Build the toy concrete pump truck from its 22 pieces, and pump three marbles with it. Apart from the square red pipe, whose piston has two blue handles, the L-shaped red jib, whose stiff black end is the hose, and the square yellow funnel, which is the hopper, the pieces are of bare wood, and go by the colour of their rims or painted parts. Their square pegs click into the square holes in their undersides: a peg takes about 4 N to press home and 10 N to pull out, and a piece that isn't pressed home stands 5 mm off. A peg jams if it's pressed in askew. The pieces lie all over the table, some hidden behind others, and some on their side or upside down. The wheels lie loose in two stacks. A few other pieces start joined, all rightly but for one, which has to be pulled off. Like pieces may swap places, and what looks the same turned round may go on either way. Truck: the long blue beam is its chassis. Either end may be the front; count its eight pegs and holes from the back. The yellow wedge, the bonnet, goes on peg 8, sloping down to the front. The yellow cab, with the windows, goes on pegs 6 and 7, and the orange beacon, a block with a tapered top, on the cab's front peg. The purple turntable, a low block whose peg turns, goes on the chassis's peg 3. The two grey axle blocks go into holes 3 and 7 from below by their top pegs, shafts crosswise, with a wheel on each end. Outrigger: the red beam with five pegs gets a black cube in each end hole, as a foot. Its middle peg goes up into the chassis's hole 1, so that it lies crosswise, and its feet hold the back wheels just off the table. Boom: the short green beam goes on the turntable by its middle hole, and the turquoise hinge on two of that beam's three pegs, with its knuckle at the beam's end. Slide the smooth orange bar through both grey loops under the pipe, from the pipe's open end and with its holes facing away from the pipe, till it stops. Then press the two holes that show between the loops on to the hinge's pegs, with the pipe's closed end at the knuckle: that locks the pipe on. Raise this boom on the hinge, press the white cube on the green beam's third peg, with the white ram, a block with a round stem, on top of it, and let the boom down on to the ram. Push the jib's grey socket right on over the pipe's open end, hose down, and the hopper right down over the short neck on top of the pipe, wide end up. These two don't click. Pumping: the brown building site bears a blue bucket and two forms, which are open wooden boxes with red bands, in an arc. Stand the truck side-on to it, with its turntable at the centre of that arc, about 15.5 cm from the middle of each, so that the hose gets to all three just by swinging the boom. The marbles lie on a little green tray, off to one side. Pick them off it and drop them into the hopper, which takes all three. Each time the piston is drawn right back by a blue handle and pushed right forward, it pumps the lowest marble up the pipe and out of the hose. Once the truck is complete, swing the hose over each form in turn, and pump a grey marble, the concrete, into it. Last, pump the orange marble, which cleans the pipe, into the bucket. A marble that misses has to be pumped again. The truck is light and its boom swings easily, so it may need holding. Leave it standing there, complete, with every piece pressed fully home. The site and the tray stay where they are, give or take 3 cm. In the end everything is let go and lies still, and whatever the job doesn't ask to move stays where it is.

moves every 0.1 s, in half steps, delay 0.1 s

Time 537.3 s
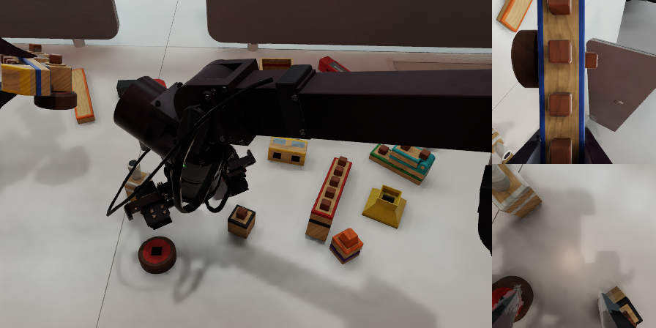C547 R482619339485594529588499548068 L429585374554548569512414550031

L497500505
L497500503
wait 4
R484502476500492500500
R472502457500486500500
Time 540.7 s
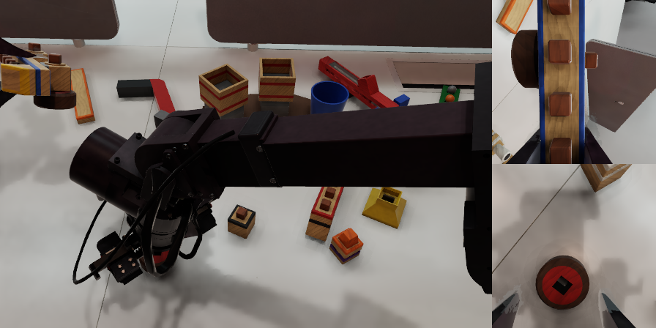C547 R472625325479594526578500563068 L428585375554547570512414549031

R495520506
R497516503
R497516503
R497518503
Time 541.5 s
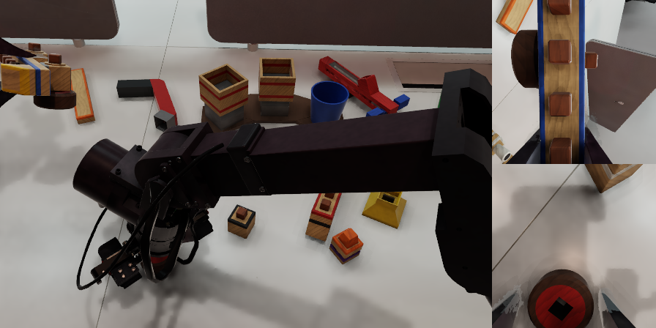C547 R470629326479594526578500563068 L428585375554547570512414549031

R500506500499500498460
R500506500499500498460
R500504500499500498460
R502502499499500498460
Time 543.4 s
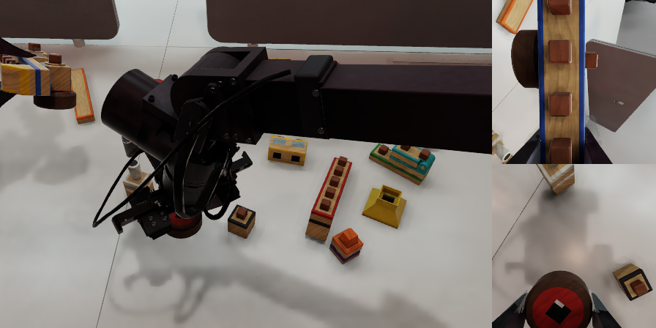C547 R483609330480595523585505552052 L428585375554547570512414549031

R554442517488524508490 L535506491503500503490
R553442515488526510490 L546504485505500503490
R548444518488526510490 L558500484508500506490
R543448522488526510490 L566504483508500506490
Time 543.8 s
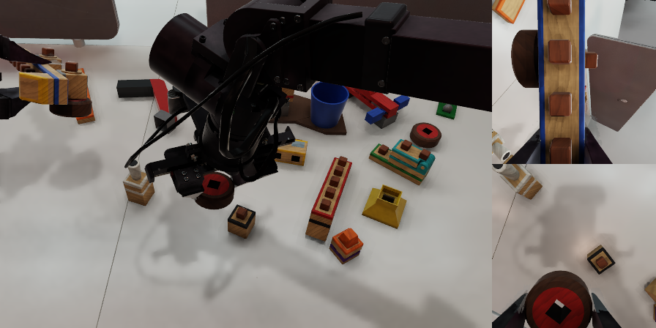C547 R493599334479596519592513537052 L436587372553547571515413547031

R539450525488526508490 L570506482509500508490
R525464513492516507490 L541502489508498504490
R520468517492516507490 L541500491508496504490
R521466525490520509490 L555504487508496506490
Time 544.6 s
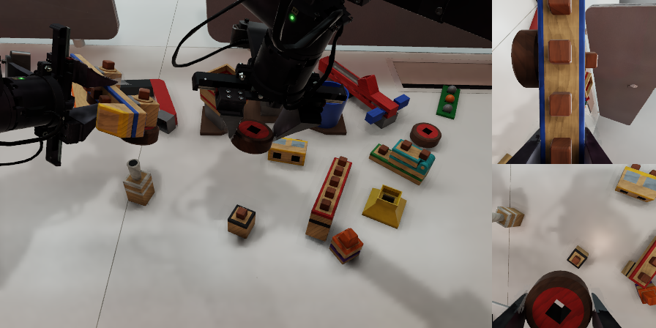C547 R502588344475596514596523512052 L458589366550545574522411539031

R522472541488524508490 L570506482511500507490
R514482525491516505490 L537500492508496504490
R512484519491516505490 L536498493509494503490
R513478527490520507490 L551500488511496507490
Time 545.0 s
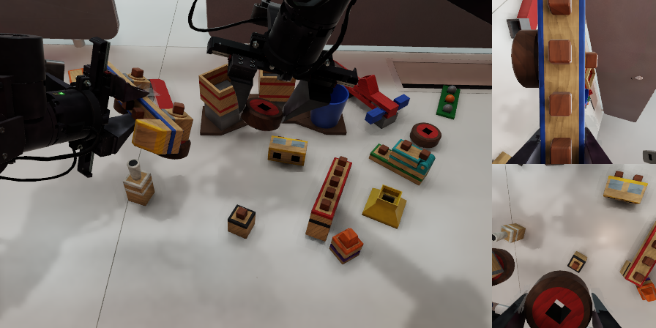C547 R505584351473596512596527499052 L469591363549544575526410536031

R521472540488524508490 L570504482511500507490
R515482522491516505490 L539498492509496503490
R506494500492506502490 L536500493509494503490
R496496493 L548504487508494504490
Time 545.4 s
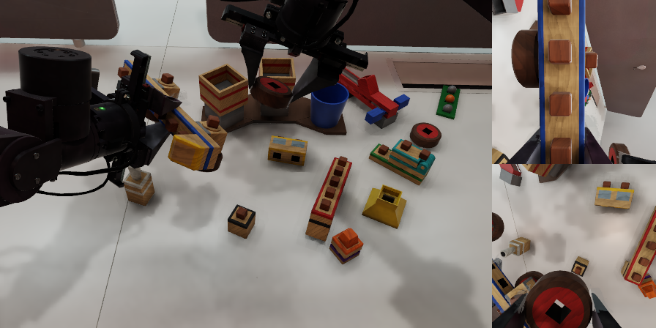C547 R509581357472595510595529487052 L480592359548542577531410531031

R496494495 L567506479508498504490
R497496497 L539502490507496502490
R497494497 L531502486507492502490
R497496499 L541504478507492502490
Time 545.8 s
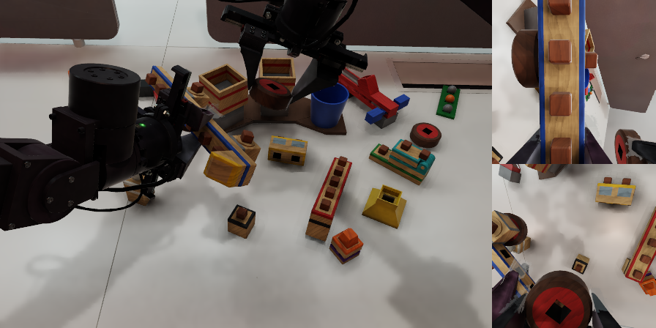C547 R508581356471595510595530487052 L490593355547541578534410528031

L559508467507496502490
L534502481504496501490
R497504499 L526502481504492499490
R495506497 L528504476504492499490
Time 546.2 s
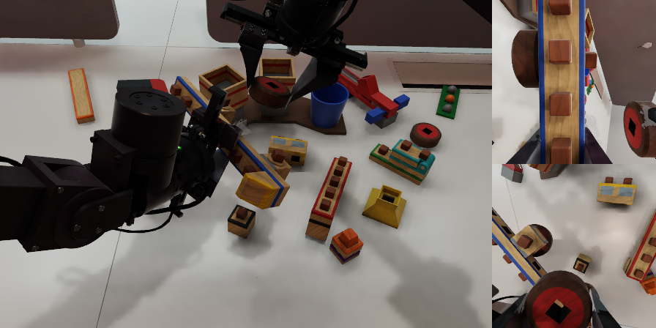C547 R508581356471595509594530487052 L499595350547541578535410526031

R493506498 L535504470
R494500502 L526502477501494497490
R496496501 L517500486501492497490
R492502501 L505498496501492497490
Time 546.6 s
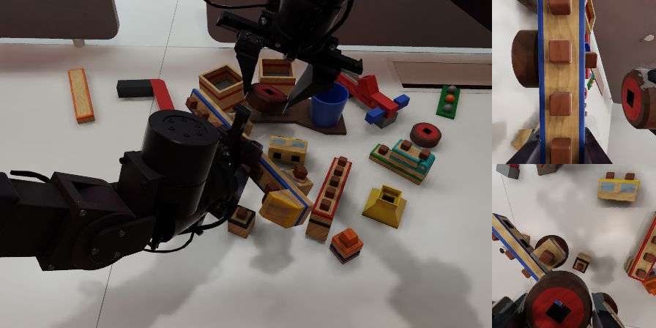C547 R507583356472596508595529487052 L506597343548541577536410526031

R487508498 L497494505504494499490
R487508500 L496492508504494499490
R492500502 L497492505504494499490
R495498504 L495494506504494499490
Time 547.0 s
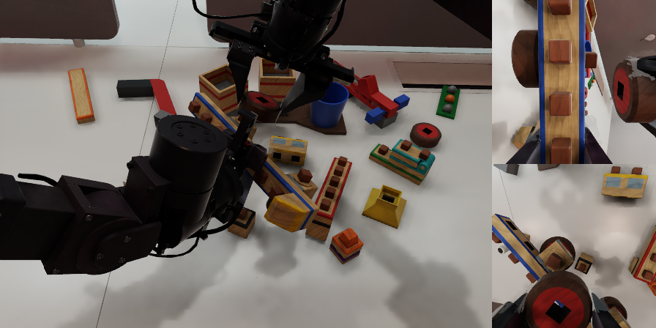C547 R505586355471596508595529487052 L507597343547541578535410526031

R492500501 L495494506
R489502499 L497496503
R490504501
R497500503
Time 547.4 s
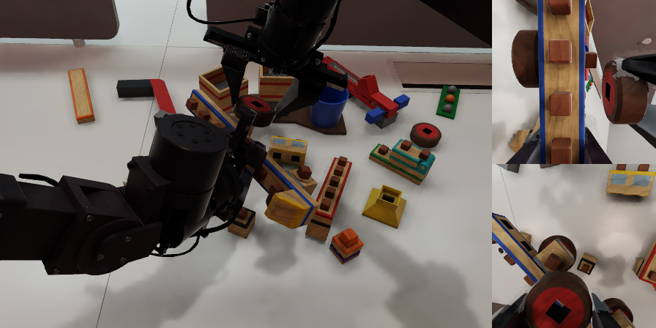C547 R503587354471595507595530487052 L506596344546540579534410525031

R499496504
R501492504
R501492504
R501492504
R501492504
R501494504
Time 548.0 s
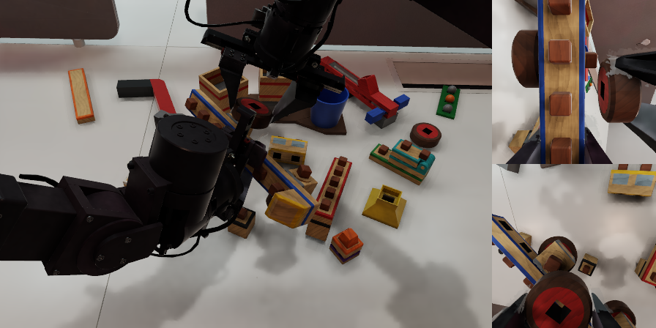C547 R503587354471595509594530487052 L506596344546540580534409525031

R501496502
hold
hold
hold
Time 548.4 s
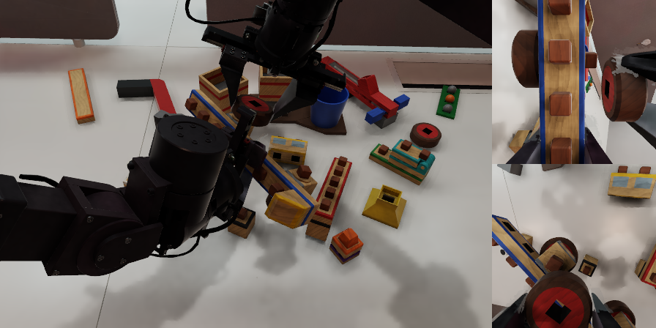C547 R503587355471595509594530487052 L506596344546540580534410525031

hold
R499502509502498499490
R498502520503494501490
R497506524503492501490
R500514519499490503490
R498512513499490503490
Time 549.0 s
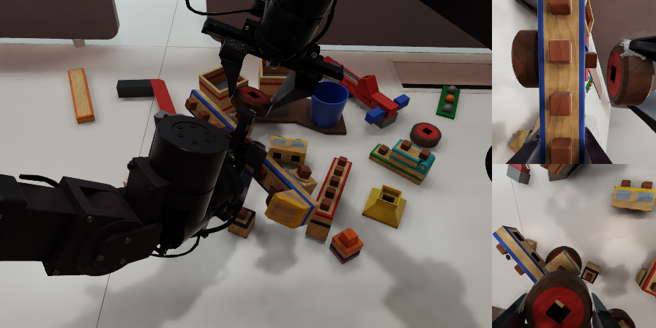C547 R503586359469594511594532490052 L506596344546540580534410525031

R495508512499490503490
R495508512499492503490
R496514508498494501490
R495518506498494501490
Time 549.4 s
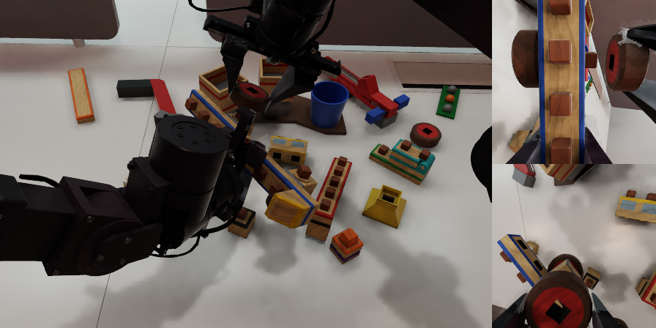C547 R502587361467594511594534494052 L506596344546540580534410525031

R494514502
R494510502
R496510501
R497510499
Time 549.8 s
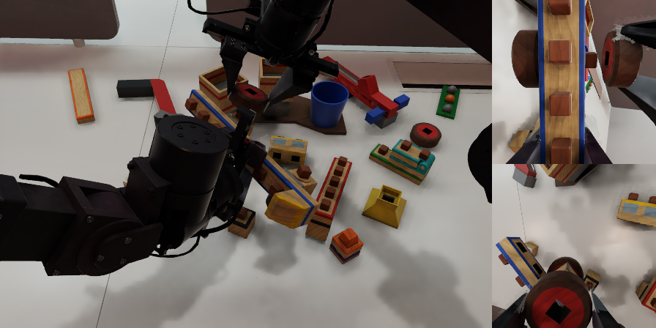C547 R502588362467594511594534496052 L506596344546540580534410525031

R499508498
R497506499
R498504501
hold
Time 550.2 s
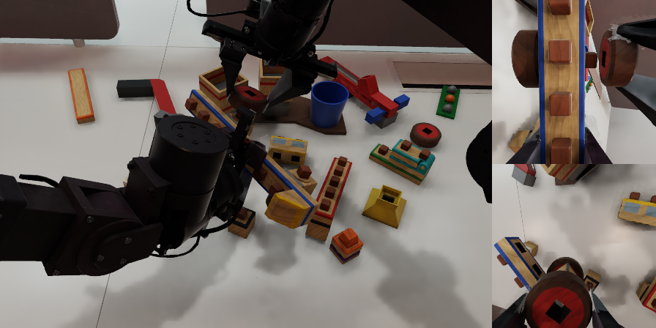C547 R501588362466594510594534496052 L506596344546540580534410525031

hold
hold
R501504497
R501504497 L501500502
R500500500498500501490
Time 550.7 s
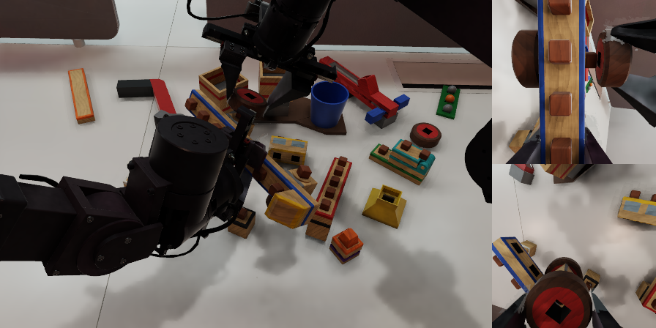C547 R502590361467594509594533496052 L506596344546540580534410525031

R499496503
R502502499 L503498501
R501508497 L503498501
R501508497 L503498503
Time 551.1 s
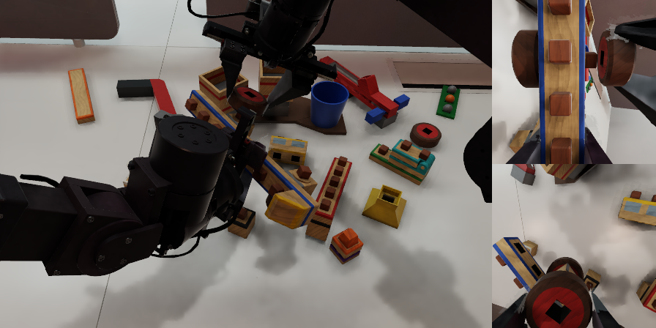C547 R502589362467594509594534496052 L506596344546540579534410525031

R500506500 L503498503
R500504500
R498502501 L503496503
R500502500 L503494503
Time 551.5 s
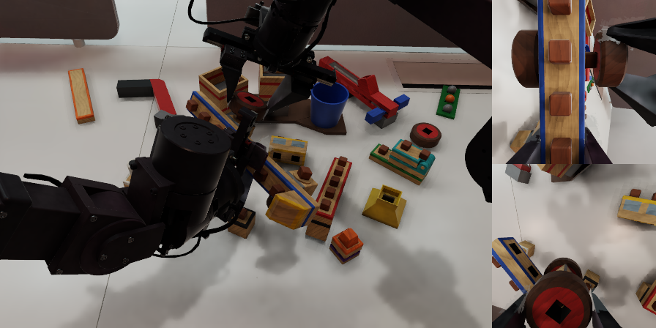C547 R502591362467594508594534495052 L507597344546540579535410526031

R499502498 L505494503
L505494503
L503494503
L503494501
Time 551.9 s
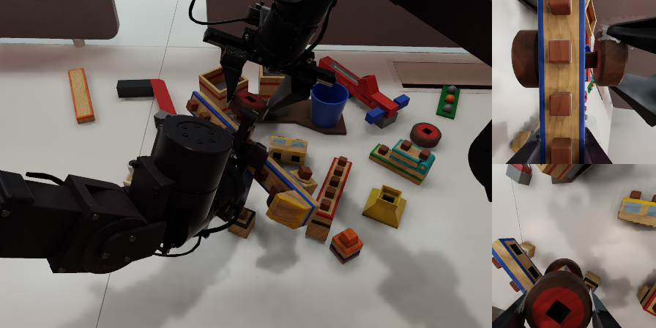C547 R502591362466594509594534495052 L507597344545541579535410526031

L503494501
L503494501
L503494501
L503496501
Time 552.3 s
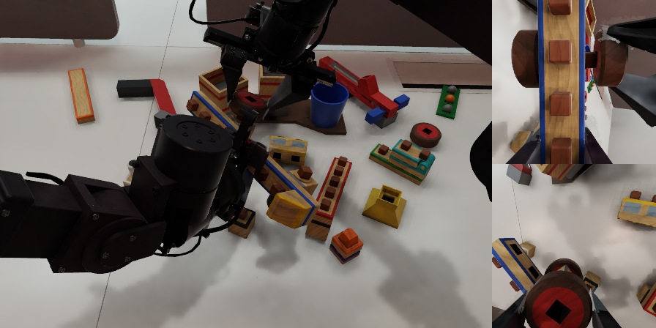C547 R502591362466594509594534496052 L507597345545541579535410526031

L503496501
L503496501
L503496501
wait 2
R501502502
R500506500 L500502500
R500508500 L501502502
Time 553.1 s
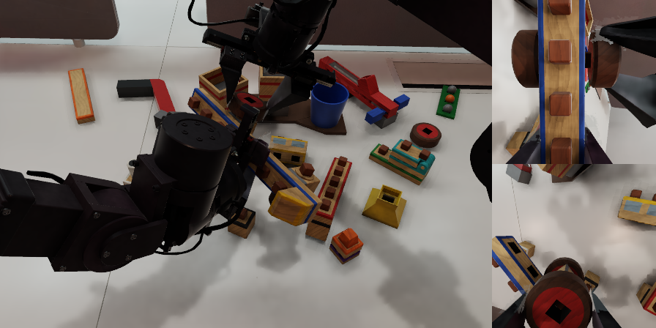C547 R501591361467594509594534496052 L507596345546540579534410525031

R499508503
R499506503 L503498503
R499506503 L503496503
R500508500498500501490 L503496503
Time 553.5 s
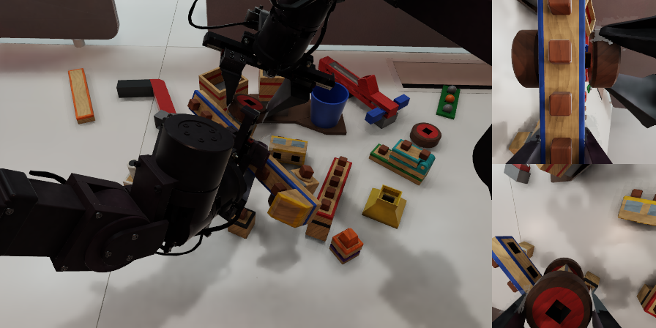C547 R501592362467594508594534496052 L507597345545541579535410526031

R501508502 L506494505
R500508500 L506492505
R498508501 L506492505
R498508501 L506492505
